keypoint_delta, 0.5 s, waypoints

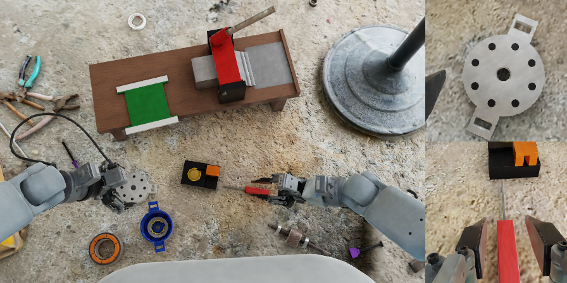R 115 1154 219, -83 55 14, 17 0 99, 35. L -223 1133 222, 47 87 18, 37 -1 -93, 101. Camera 1197, 0 96 29, 100 0 0

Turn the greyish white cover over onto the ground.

R500500500499500496501500505 L500548501504500500495499506
